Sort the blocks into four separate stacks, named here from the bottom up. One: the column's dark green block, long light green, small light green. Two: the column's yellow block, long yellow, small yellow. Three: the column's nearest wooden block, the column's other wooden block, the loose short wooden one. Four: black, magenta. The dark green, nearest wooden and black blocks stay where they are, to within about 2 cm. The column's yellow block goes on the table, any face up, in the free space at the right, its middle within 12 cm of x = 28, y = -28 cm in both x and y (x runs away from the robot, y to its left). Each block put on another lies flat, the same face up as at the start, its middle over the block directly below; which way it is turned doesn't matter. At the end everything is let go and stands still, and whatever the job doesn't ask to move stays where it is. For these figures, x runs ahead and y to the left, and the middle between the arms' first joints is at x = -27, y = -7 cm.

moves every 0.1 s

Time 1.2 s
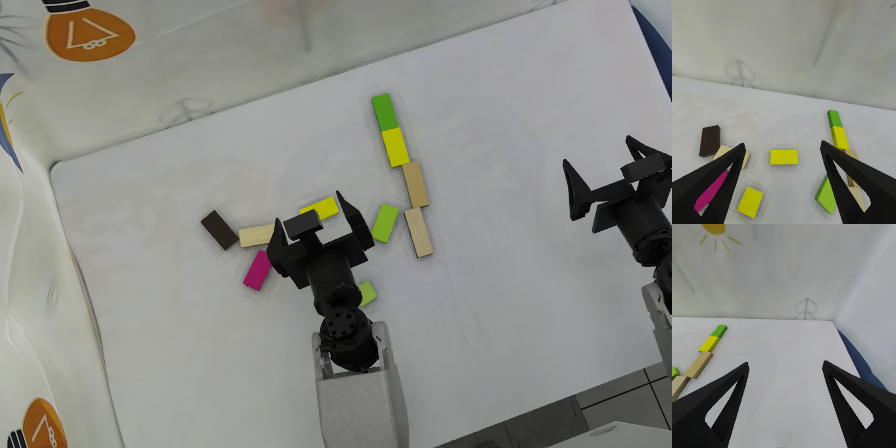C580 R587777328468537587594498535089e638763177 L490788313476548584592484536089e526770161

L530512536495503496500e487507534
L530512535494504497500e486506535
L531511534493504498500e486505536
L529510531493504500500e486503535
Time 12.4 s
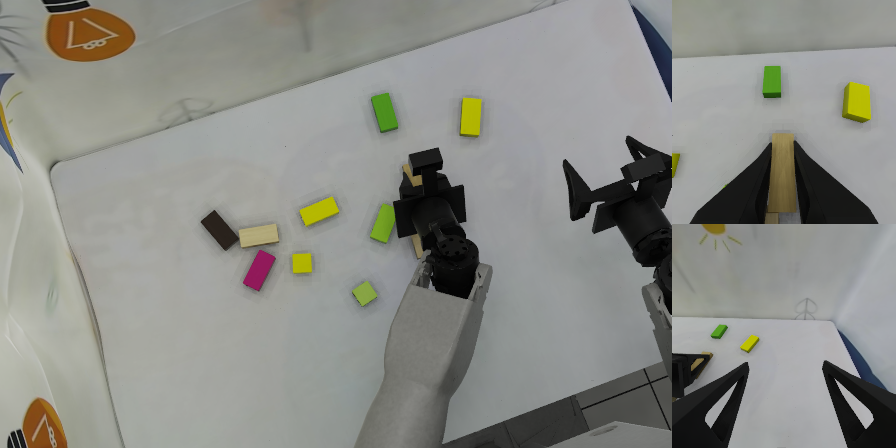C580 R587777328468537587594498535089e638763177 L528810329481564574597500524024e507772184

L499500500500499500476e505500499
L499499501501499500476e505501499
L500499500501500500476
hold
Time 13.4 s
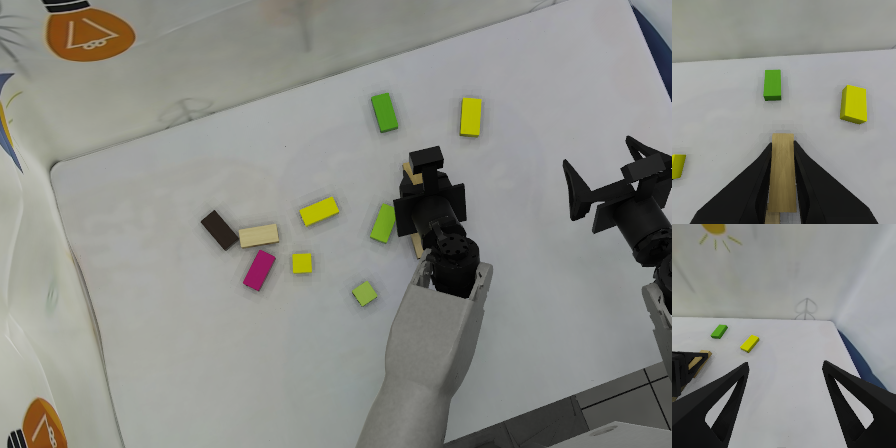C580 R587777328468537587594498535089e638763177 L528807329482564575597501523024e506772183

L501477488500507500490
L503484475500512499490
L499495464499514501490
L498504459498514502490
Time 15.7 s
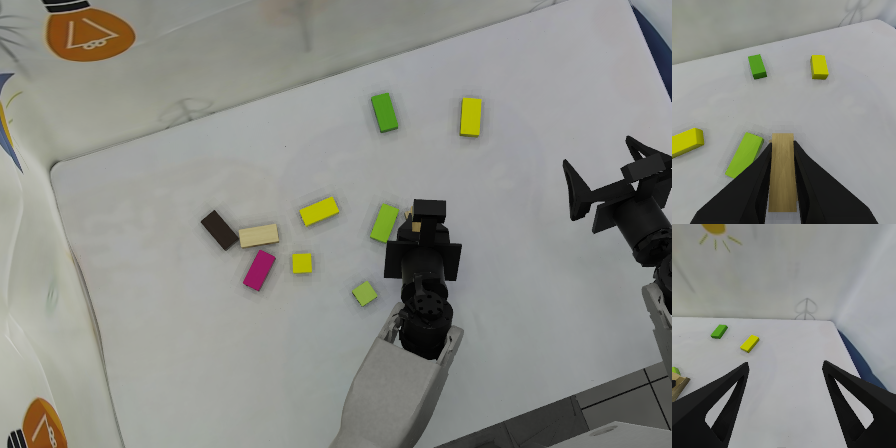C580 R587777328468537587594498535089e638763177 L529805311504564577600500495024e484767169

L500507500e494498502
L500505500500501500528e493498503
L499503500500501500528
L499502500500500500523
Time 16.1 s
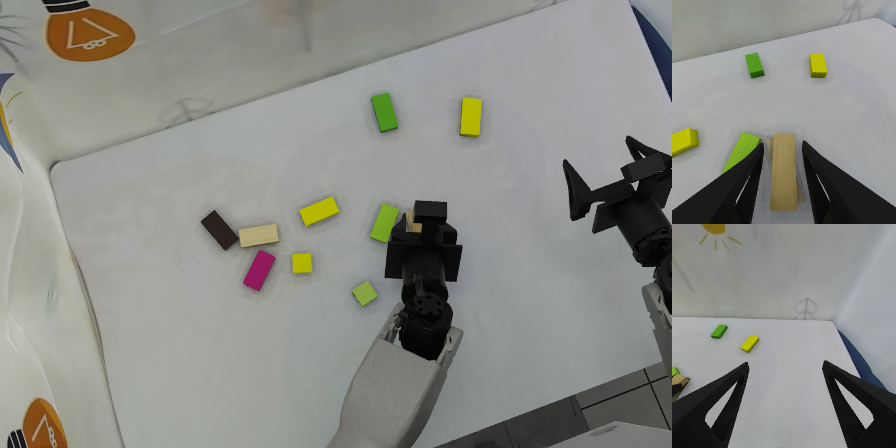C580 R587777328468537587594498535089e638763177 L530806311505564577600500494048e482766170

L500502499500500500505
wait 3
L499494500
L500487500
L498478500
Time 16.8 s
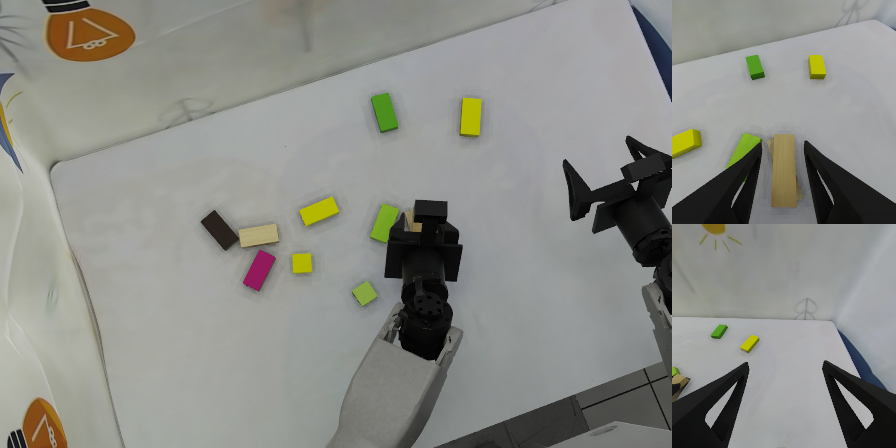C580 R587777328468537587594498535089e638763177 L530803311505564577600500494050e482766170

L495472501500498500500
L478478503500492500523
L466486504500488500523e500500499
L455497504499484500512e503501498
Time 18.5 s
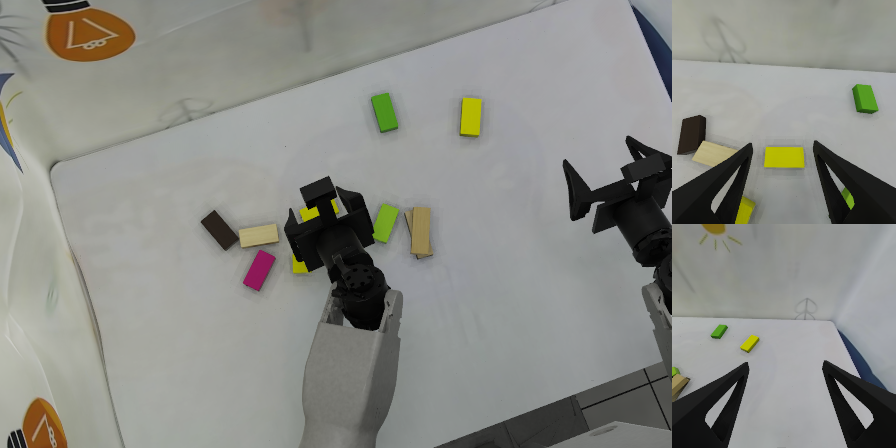C580 R587777328468537587594498535089e638763177 L491802316469564571591500540072e492769170

L501512499
L501512499
L502511499
L501508500e509502498
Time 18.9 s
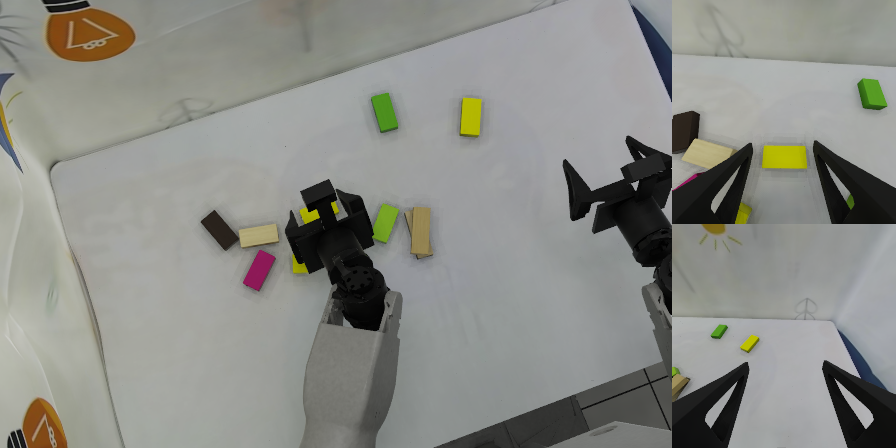C580 R587777328468537587594498535089e638763177 L491806316469563571592501540072e492769170

L500508500e510502498
L503508498
L503507499
L501506500
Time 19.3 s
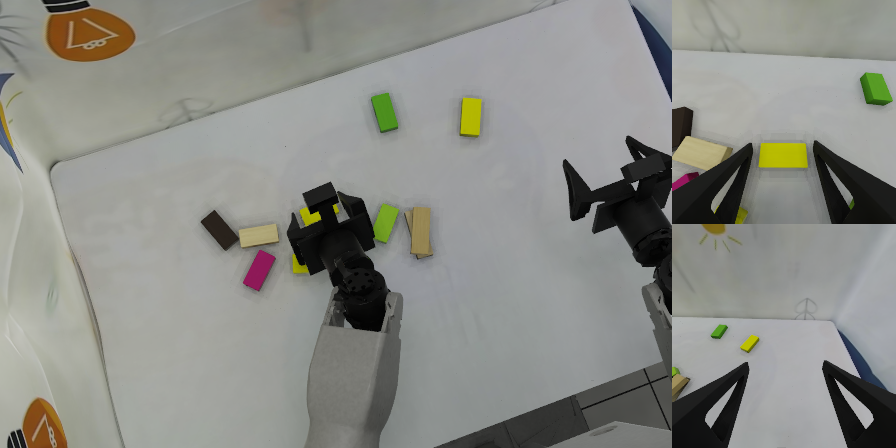C580 R587777328468537587594498535089e638763177 L491809316469564570592501540072e494770170

L500505500
L500502500500501500460
L500500501500501500460
L499500501500500500460e507501499
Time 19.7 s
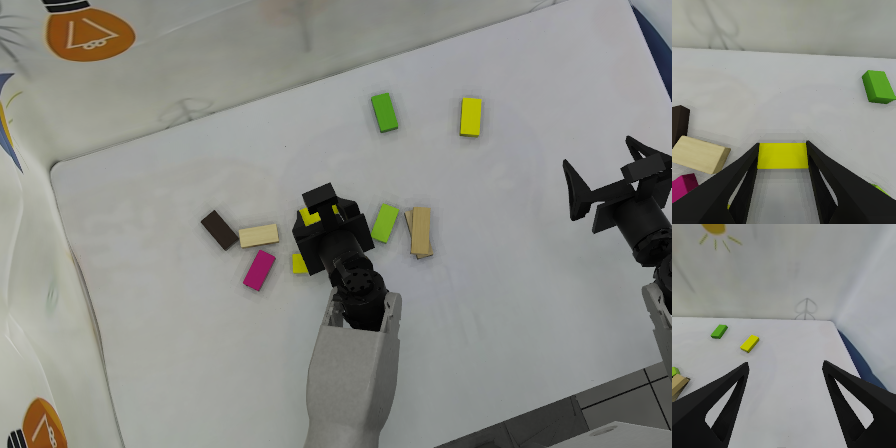C580 R587777328468537587594498535089e638763177 L491810316469564571592500539054e495770170

L500500500500500500460e507501499
L502501499500500500460
L501501499500500500460
hold
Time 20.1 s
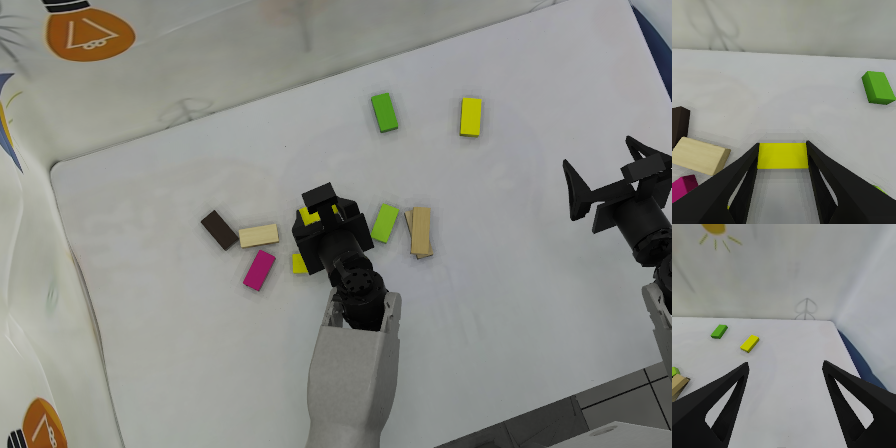C580 R587777328468537587594498535089e638763177 L491810316469563571592500540054e496770169

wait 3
L500494500
L500488500
L507482504499502499490
L512476509500503499490
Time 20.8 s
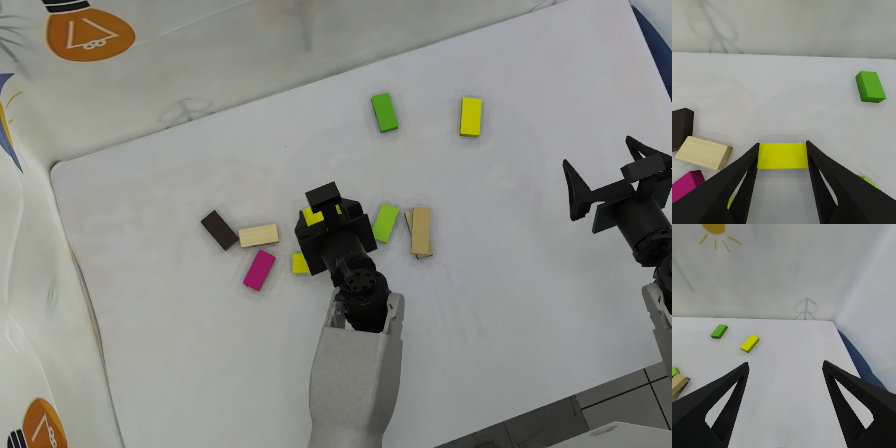C580 R587777328468537587594498535089e638763177 L493806316471565570593501538054e496770170

L528477519501506499490
L539478529501509500490
L551483535501512500490
L552485538502512500490
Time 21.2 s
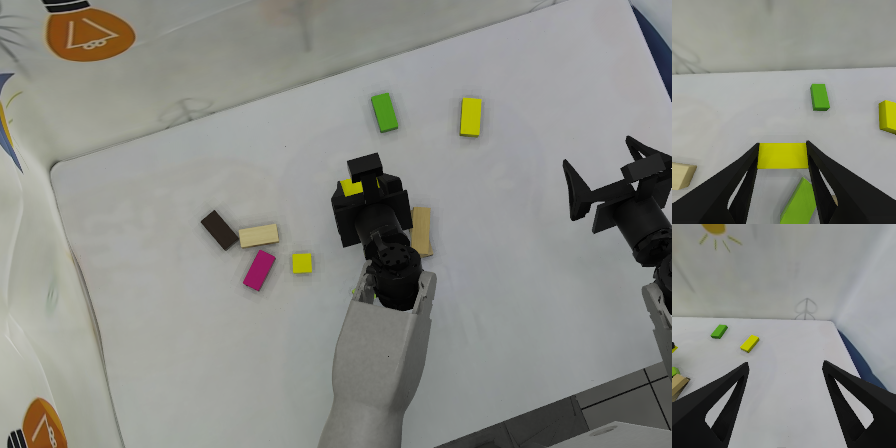C580 R587777328468537587594498535089e638763177 L509800325480564574597500526054e498771179

L549489538501512500490
L549491538500512500490
L550492539501512500490
L551494539501512500490e500494546
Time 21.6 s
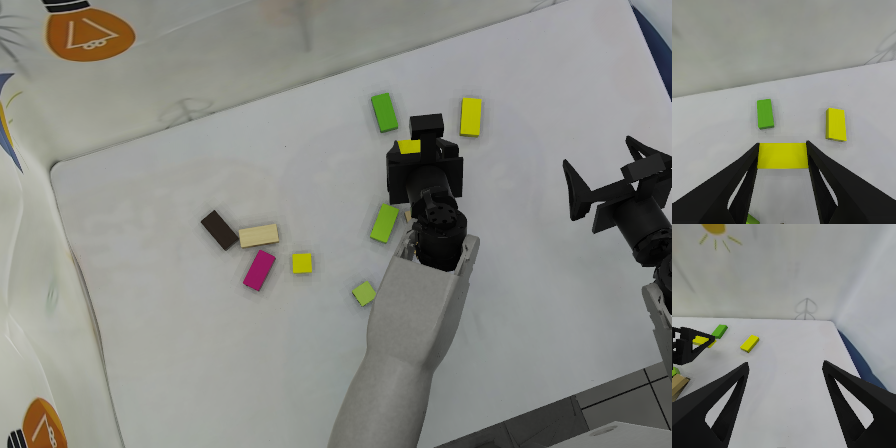C580 R587777328468537587594498535089e638763177 L531799339494565576600500508054e501771194

L546497535501511500490e498493544
L540498534501510500490
L528500529502507500490
L524503522501506501490
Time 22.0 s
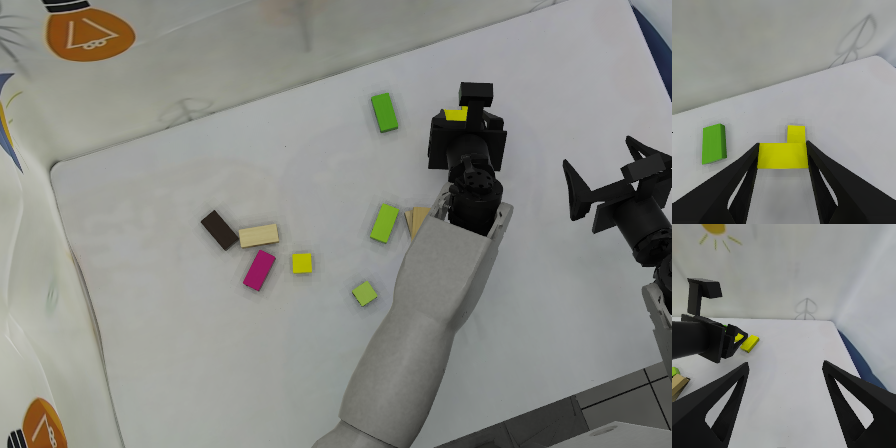C580 R587777328468537587594498535089e638763177 L546800350504565576600500495054e502769208

L515504514501504500490
L508504509
L502502504
Le494498504
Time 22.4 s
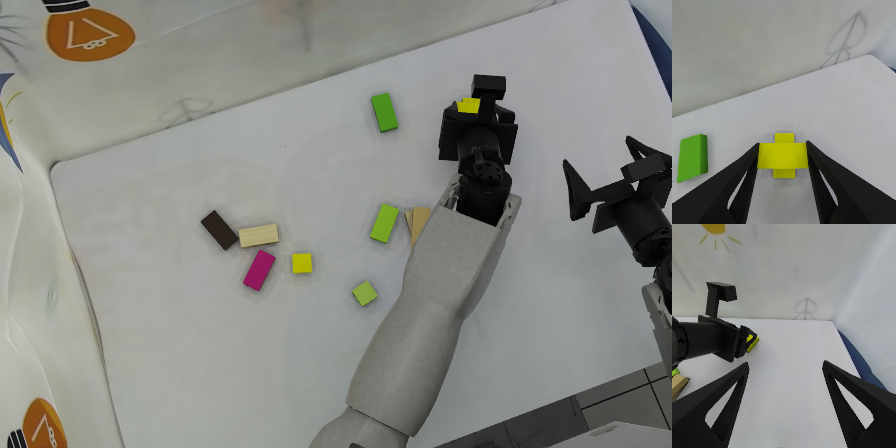C580 R587777328468537587594498535089e638763177 L550802352506565576600500492054e503768211

L500498502e494498504
L498497503
L497497503
L498497502
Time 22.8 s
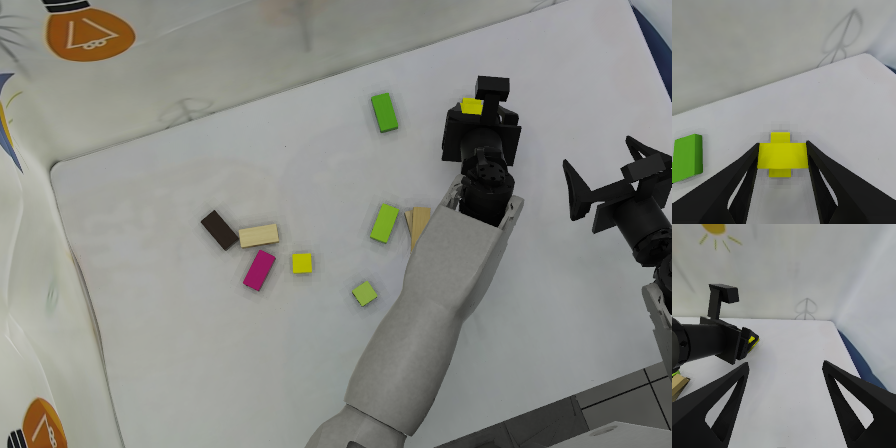C580 R587777328468537587594498535089e638763177 L551802352507565576600499491054e502767212

L499499501
hold
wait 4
L499503501
L499506501
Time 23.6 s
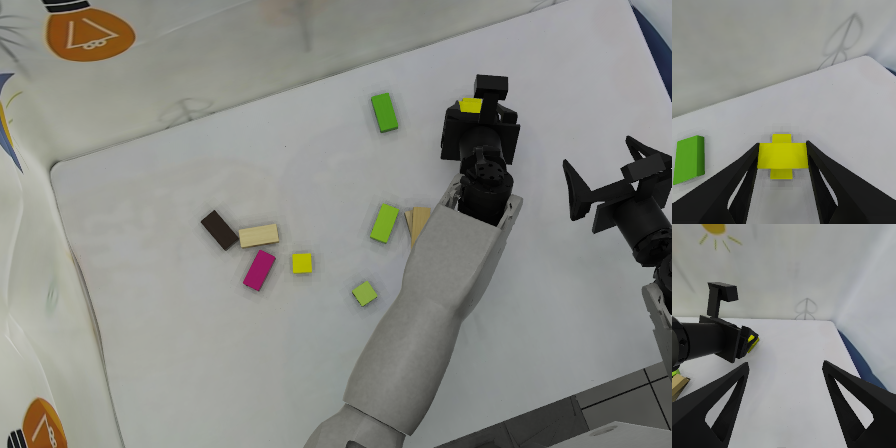C580 R587777328468537587594498535089e638763177 L551802352507564577600499491054e502767212

L499505500
L499507499
L500508500
L501508500e495498503
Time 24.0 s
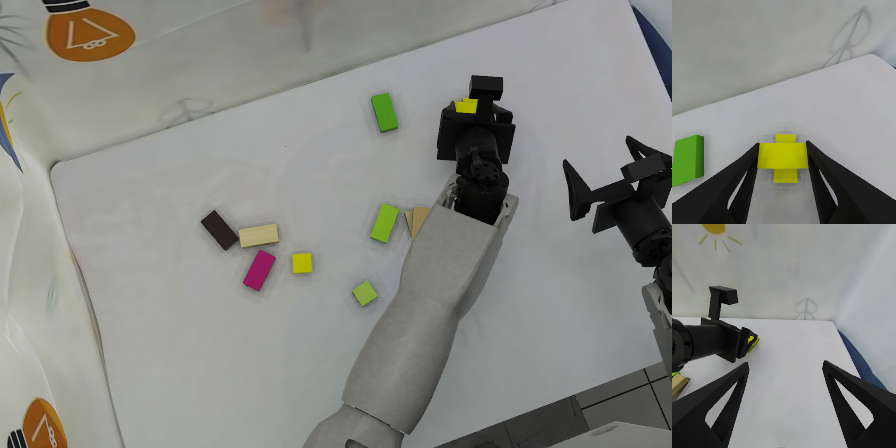C580 R587777328468537587594498535089e638763177 L550805353506564577600499492054e501767212

L501506499500501501527e494498503
L500502500500501500527
L499501500499500500524
L499500500500500500506
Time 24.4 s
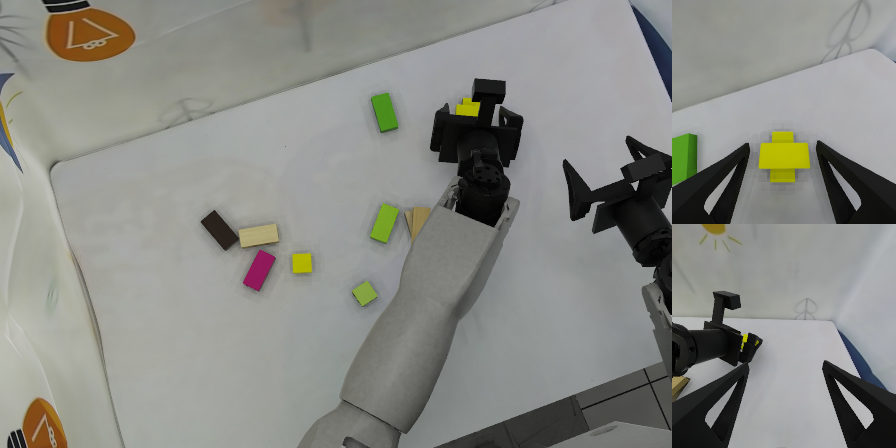C580 R587777328468537587594498535089e638763177 L551806352507564577600500491079e500767213

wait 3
L500495500
L500489500
L497474496500499500500
L494463492501497500500
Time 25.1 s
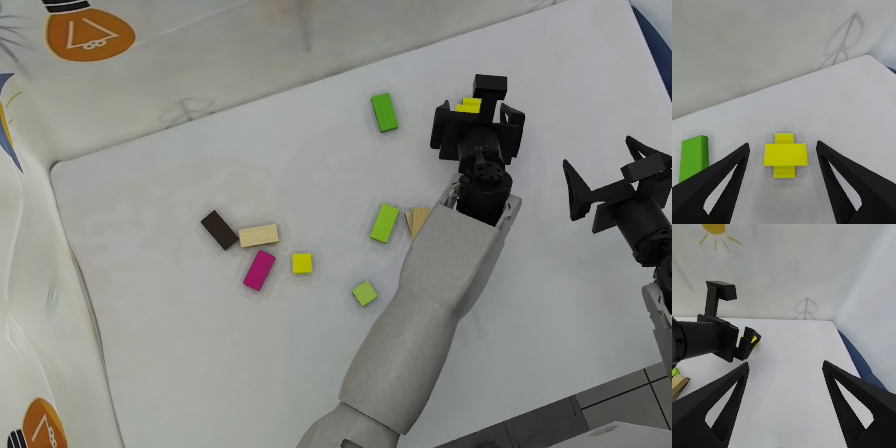C580 R587777328468537587594498535089e638763177 L550799352506564577600501492079e500767211

L485459479503493499500
L478465464503489499500
L473478452503488499500e493509452
L472486449503487500500e495508448
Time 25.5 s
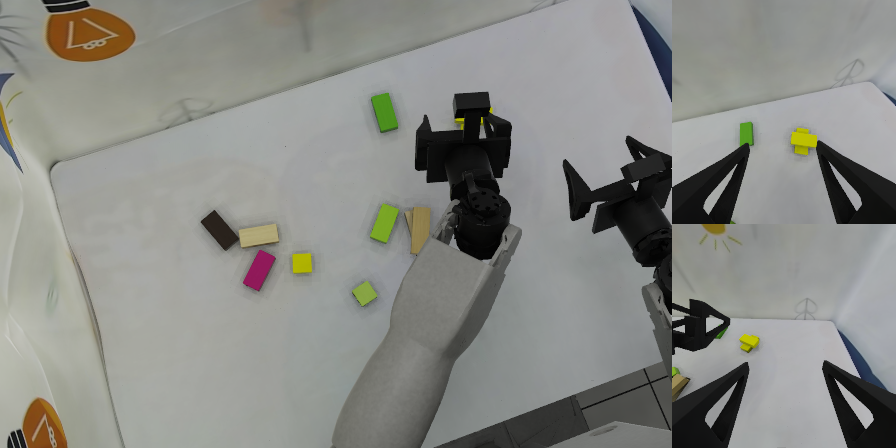C580 R587777328468537587594498535089e638763177 L540783342495559581600500506080e499769201

L468489450504487500500
Re506500502 L467490450504486500500
R494501498500500500461e503500502 L467490449504486501500e515504441
R488502496500499500461 L467491449504487501500e522502438
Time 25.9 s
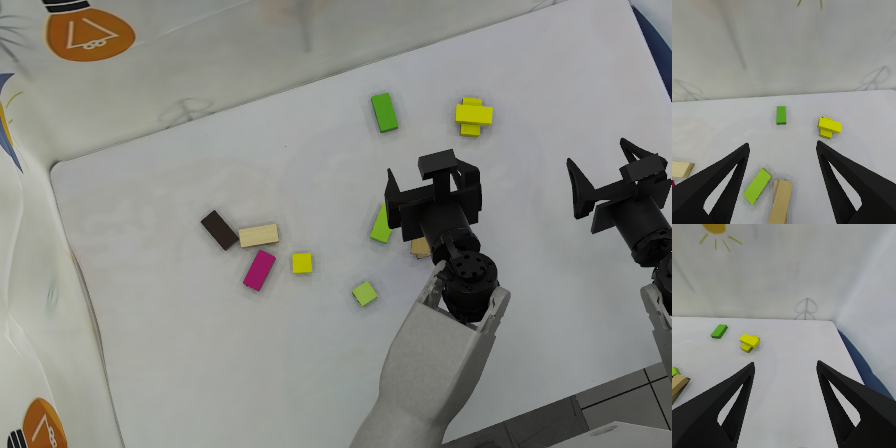C580 R586777327468537587594498535065e639763178 L525778322477553581596501527080e499771179

R472504492499497500476 L464493445504485501500e524498435
R461506488499495499500 L464494440505484500500e524494432
R448508484498491499500 L461494436505484501500e524490429
R444510483497488499500 L458494434504484502500e524486428
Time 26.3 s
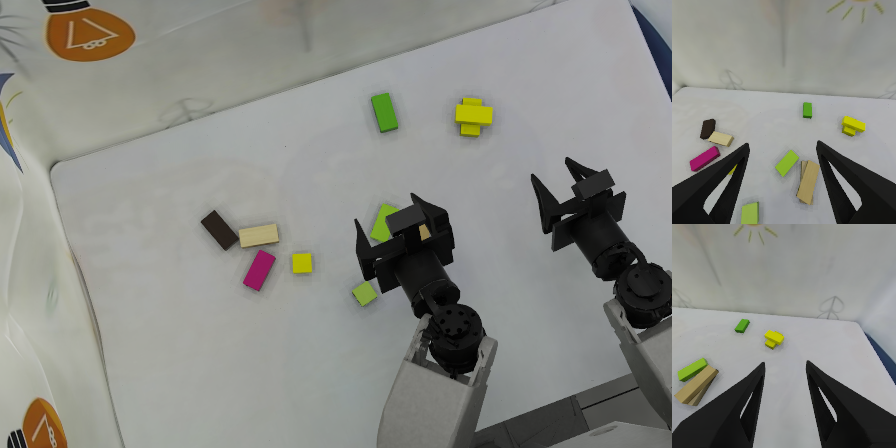C580 R568780321460540583590498544049e637763179 L513775306463548580591500542080e506770159

R444510484497485498500 L454494431504483502500e524482427
R445509485497484498500 L454494429504483502500e516477428
R447509486497483497500 L452496426504483503500e516473427
R448509486497482496500 L451496425504484503500e519468427
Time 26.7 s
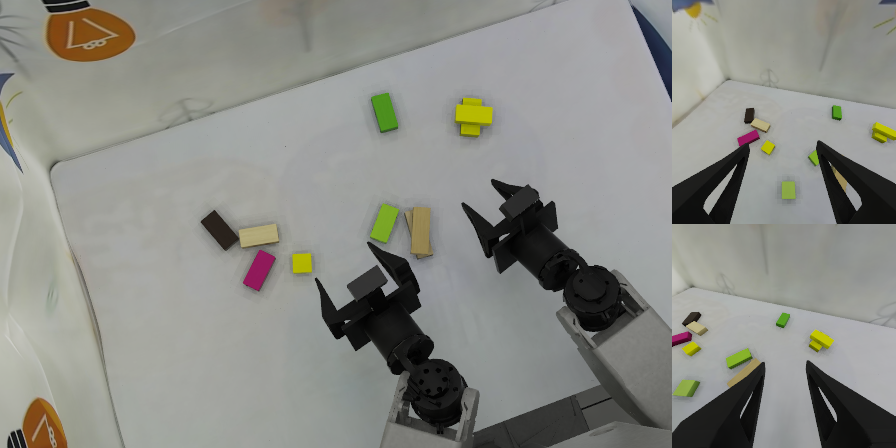C580 R547784314445544571579500562049e637766185 L501773290451544575583499555080e511765143

R449509488497481496500 L449497423503485503500e520464427
R449509488498480496500 L449496422503486503500e523459428
R451510489498480495500 L451496424502488503500e525457432
R451510489498480495500 L452497426502490503500e526455435
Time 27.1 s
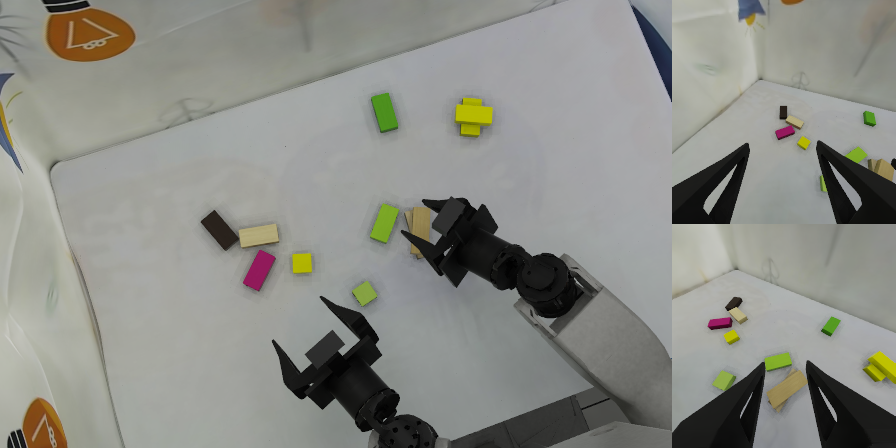C580 R525788307430551550558500582049e637770200 L486772271439540569575499566080e515757125

R451509490499480495500 L458498434501492502500e524457444
R452509491499479494500 L465499442500494502500e522461452
R453510491500479494500 L476499457500496501500e519470465
R452511492500479494500 L486500471e516479478
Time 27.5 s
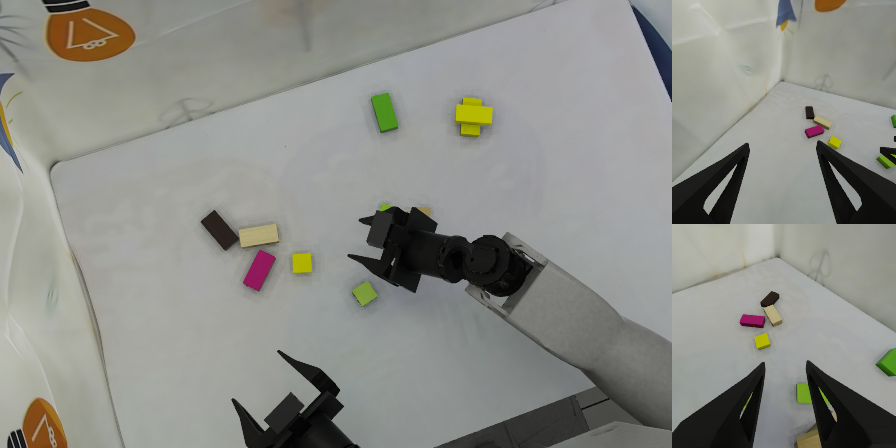C580 R503793299421557523528500596049e632772222 L472771252433537565570501572080e522745109

R454513492500479494500 L496501487
R456513493500480494500e474496553 L501500498
R464512496501483495500e475495544
R470511500502487496500e478495535 Le512500502
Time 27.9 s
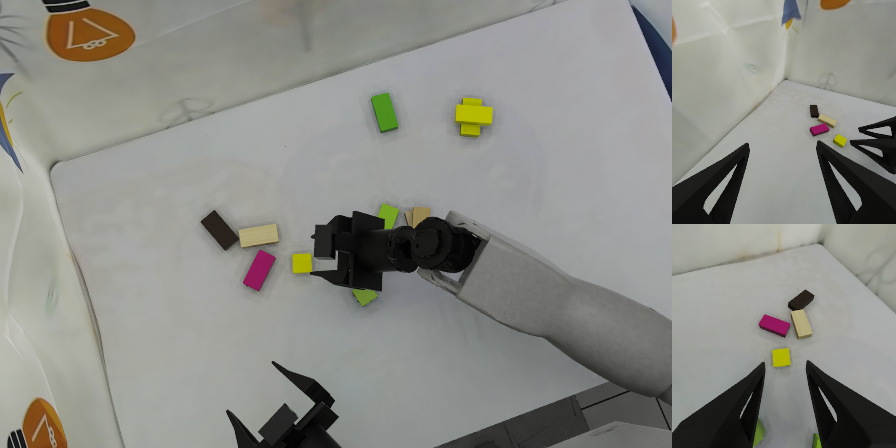C580 R489800295423564502503500600049e625771239 L472771250433537565570501572080e524743107

R481507502502493499500 Le514501502
R489505501501496500500
R497505499
R499503500
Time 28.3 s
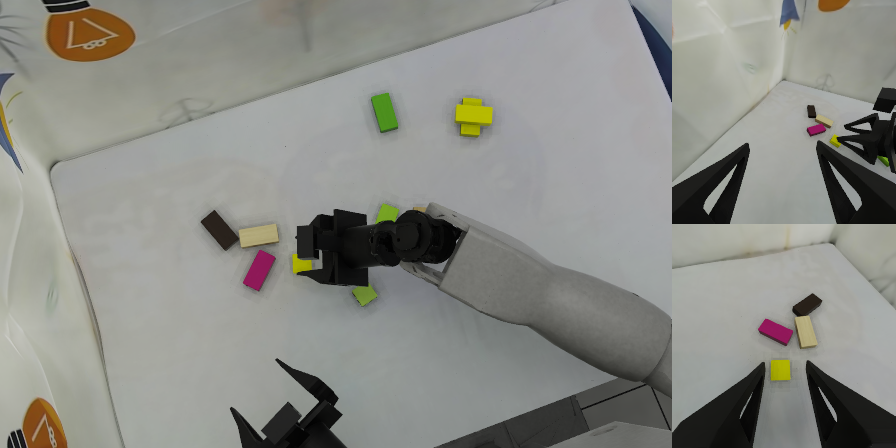C580 R485802295424565498497499600049e622770244 L473771250434537565570499572080e527743108

hold
hold
hold
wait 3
R498506498
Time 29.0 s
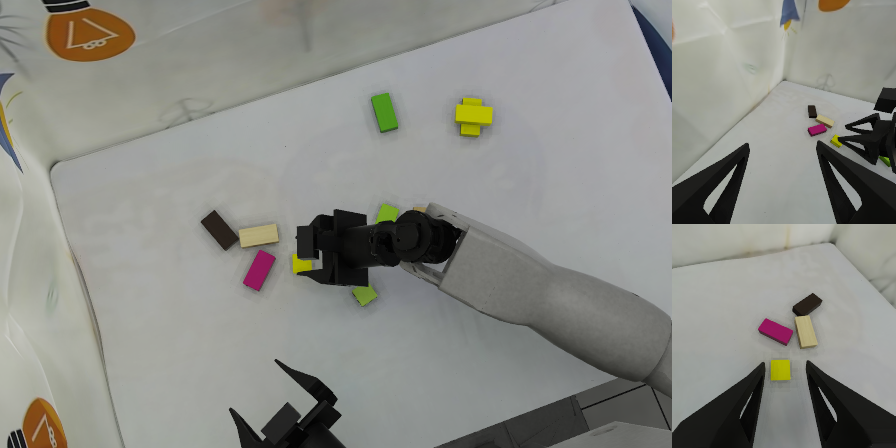C580 R485802295424565499497499600049e622770244 L472771250433537565570500572080e527743108

R497511496
R497513495499499500500
R497510495
R498508498
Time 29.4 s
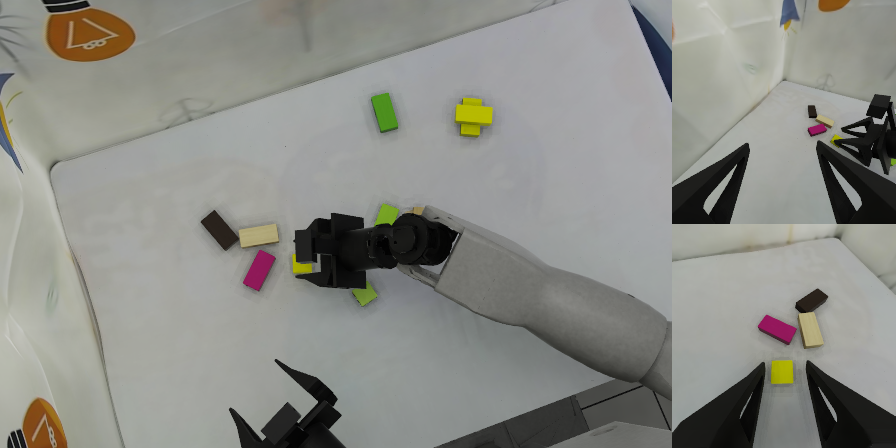C580 R484806294424565497496499600049e621770243 L472771250433537565570500572080e527743108

R499508499
R499506498
R499506498
R499507498
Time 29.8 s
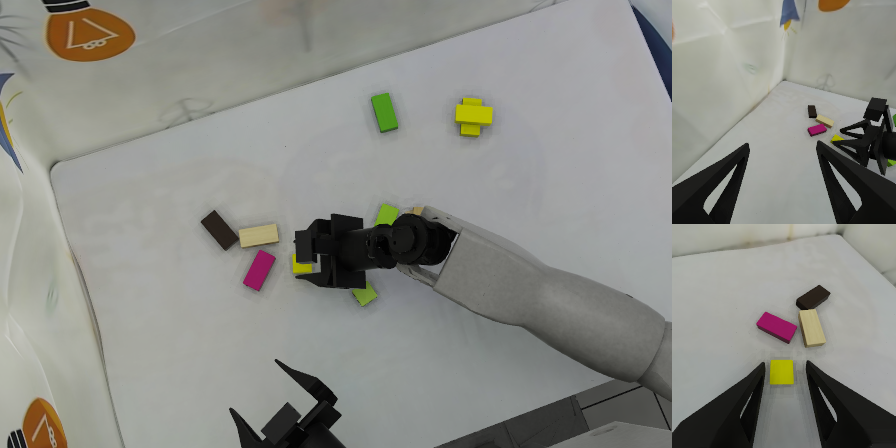C580 R484808294424564497496499600049e621770243 L472771250433537565570500572080e527743108

R499506498
R499503498500500500460
R499501498500500500460
R499501499500501500465
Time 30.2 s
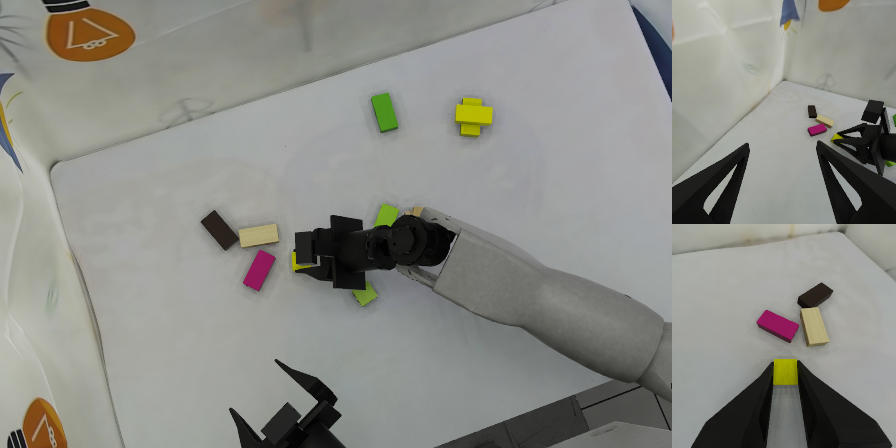C580 R484809294424564497495499600027e620770243 L472771250433537565570500572080e527743108

R500501499500501500474
R500501498500500500474
R500501499500500499474
hold
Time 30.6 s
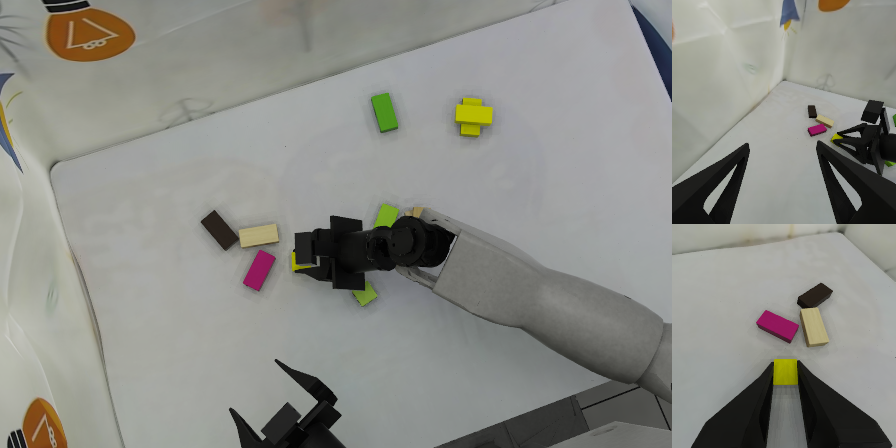C580 R484809294424564497496499600027e620770243 L472771250433537565570500572080e527743108

hold
hold
hold
R500495500
R500489500
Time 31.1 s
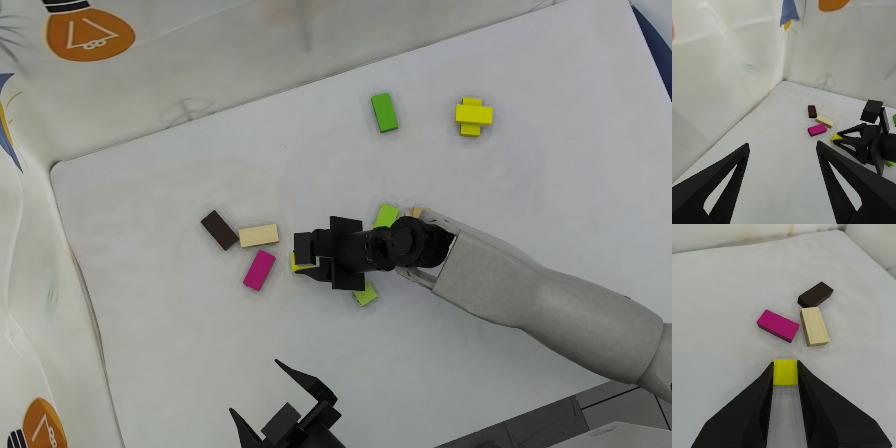C580 R484809294424565497496500600027e620770243 L472771250433537565570500572080e527743108

R503480503500501501490
R505473506500502501490
R517474516500506501490
R529479528500510501490
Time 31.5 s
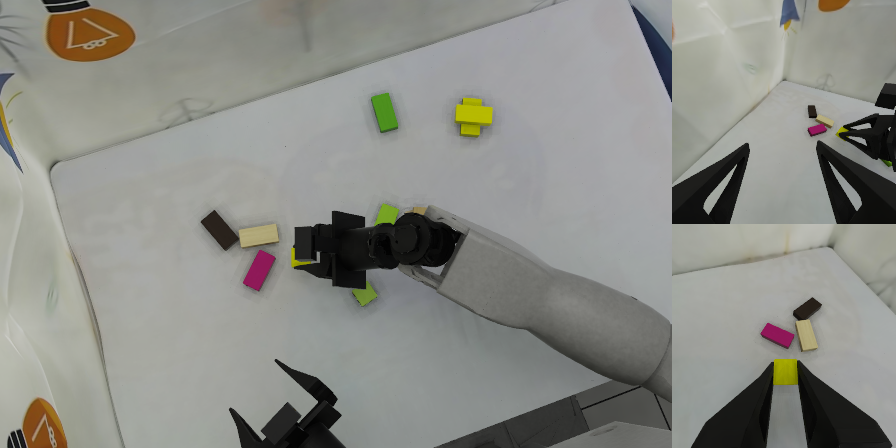C580 R484800294423564499499500600027e621770243 L472771250433537565570500572080e527743108

R542487536500513500490
R546491537500514499490
R547494536499515500490
R546494536500515501490
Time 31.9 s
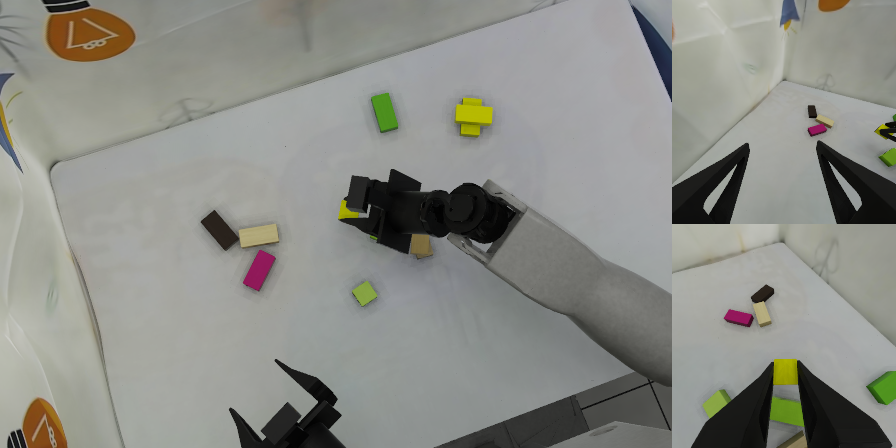C580 R504795312425564517522499598027e630771238 L472771250433537565570500572080e527743108

R545496536500515500490
R545498535499515500490
R544497536499515500490
R545498537500515500490
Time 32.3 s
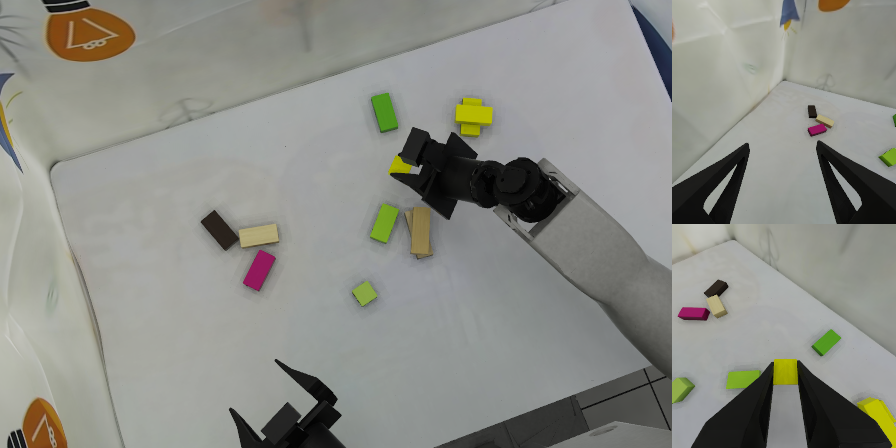C580 R522793328431565533543499590027e635771233 L472771250433537565570500572080e527743108

R544499536500514501490
R543501536499515501490
R539503533499514501490e495502491
R535504531500512501490
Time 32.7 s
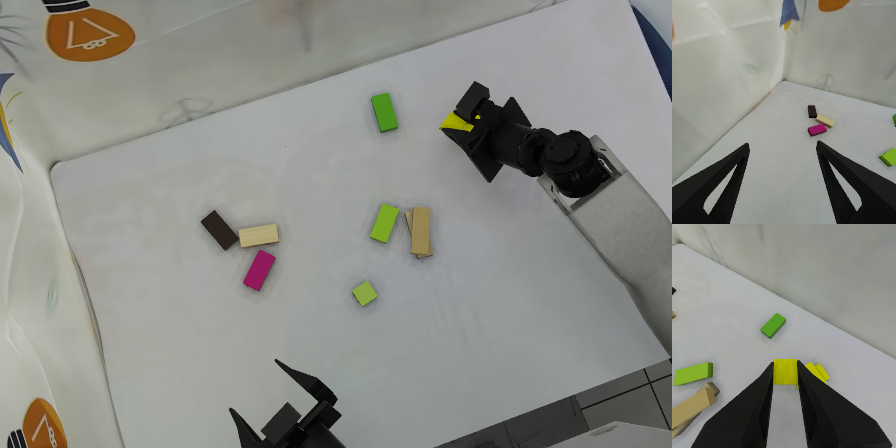C580 R542793344440565547561499579028e636771230 L472771250433537565570500572080e527743108

R525506523500509501490
R519508518500507500490
R511507511500505501490
R505506506500503502490
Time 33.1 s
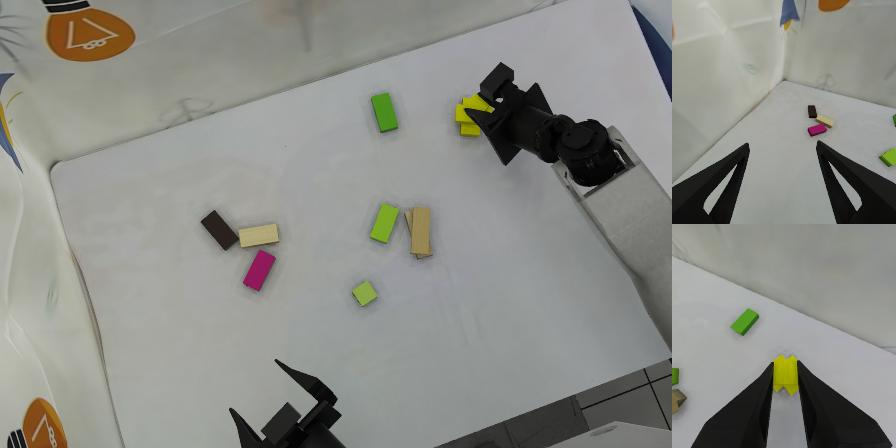C580 R549796350445565552568498573028e634771229 L472771250433537565570500572080e527743108

R501503502
hold
hold
R500498501
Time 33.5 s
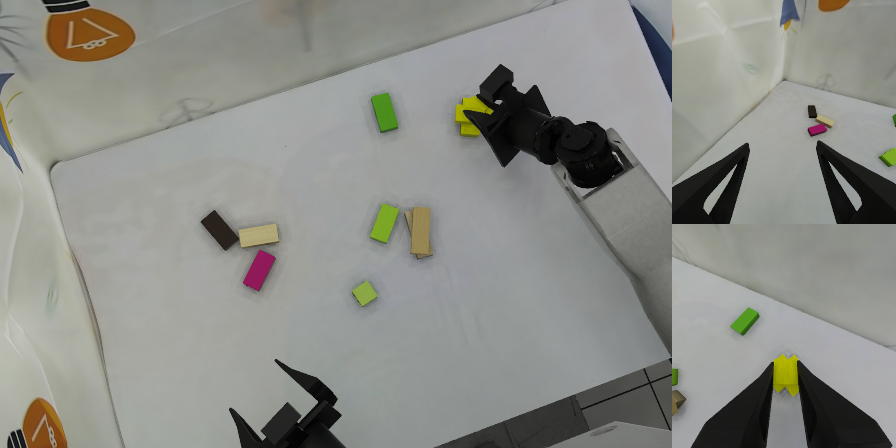C580 R548797350444565552568499573028e634772229 L472771250433537565570500572080e527743108

hold
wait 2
R500504499
R500507498500499500490
R501508497
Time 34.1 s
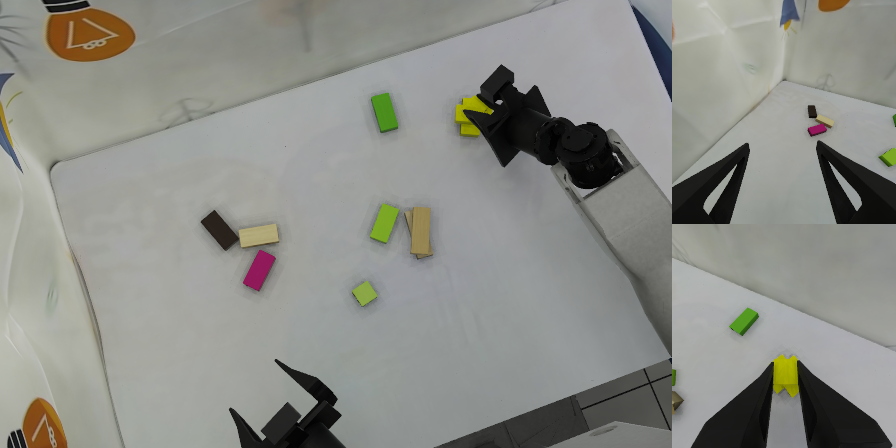C580 R549798350444564553568499573028e634772229 L472771250433537565570500572080e527743108

R501508498
R500508499
R500509500
R501507500
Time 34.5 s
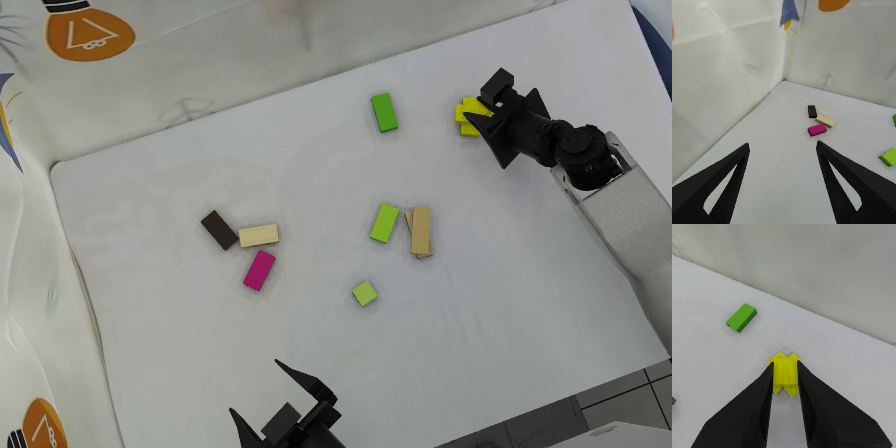C580 R549801350444564553568499573028e634772228 L472771250433537565570500572080e527743108

R501504500500500499528
R500502500500500499528
R500501500500499500524
R501501500500500500506
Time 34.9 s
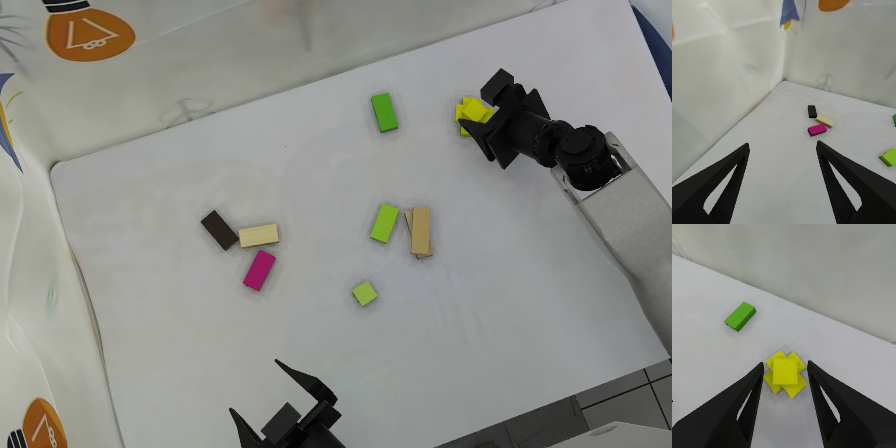C580 R549802350444564553568499573053e634772228 L472771250433537565570500572080e527743108

hold
hold
R500494499
R500488500
R498480498500498500500
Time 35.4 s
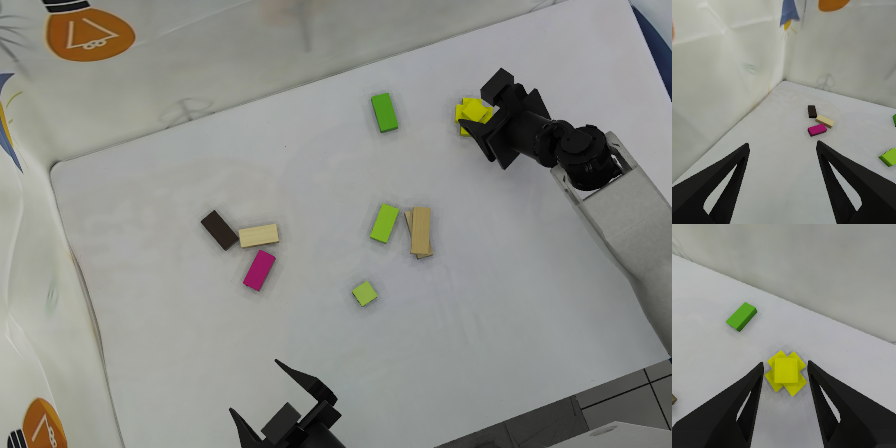C580 R549801350444565552568499573053e634772228 L472771250433537565570500572080e527743108

R495474497500496500500
R485479489499490498492
R477486484499484497492
R469492478499479496495
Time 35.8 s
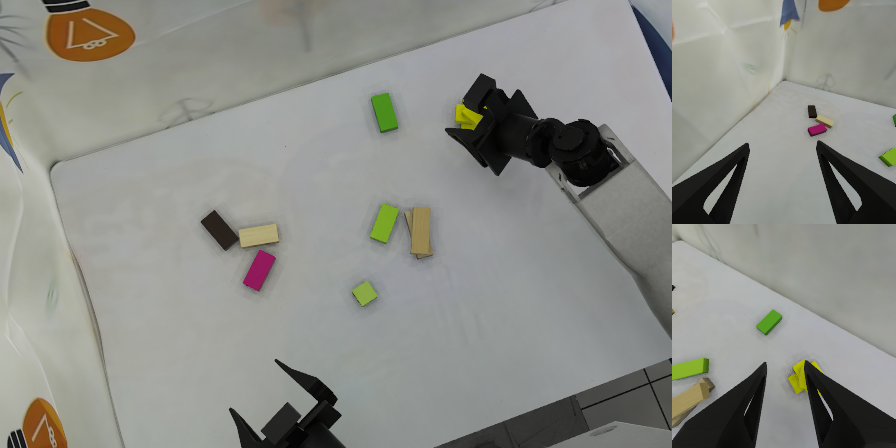C580 R540794343437567540554501584045e638770235 L472771250433537565570500572080e527743108

R468494478499477495500
R467495479500476495500
R468496481501477495500
R467497481501476495500
